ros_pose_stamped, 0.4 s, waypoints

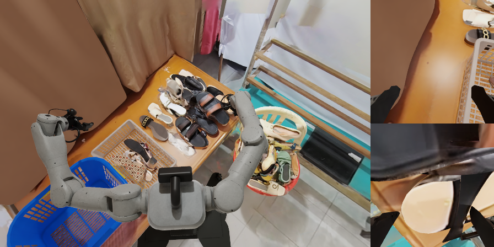R 629 -366 112, 37 -2 -93, 88 33 34, 81. L 467 511 300, 51 -28 -81, -48 -88 -1, 82. Camera -119 -45 1349, 46 0 -89, -4 -100 -2
right_pose: {position: {x: 0.6288, y: -0.3661, z: 0.1118}, orientation: {x: 0.569, y: 0.800, z: 0.102, w: 0.160}}
right_gripper: {position: 0.0811}
left_pose: {position: {x: 0.4667, y: 0.5110, z: 0.3001}, orientation: {x: 0.921, y: -0.239, z: 0.298, w: 0.072}}
left_gripper: {position: 0.0822}

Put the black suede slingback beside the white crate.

right_pose: {position: {x: 0.6320, y: -0.3657, z: 0.1061}, orientation: {x: 0.570, y: 0.800, z: 0.103, w: 0.160}}
right_gripper: {position: 0.0822}
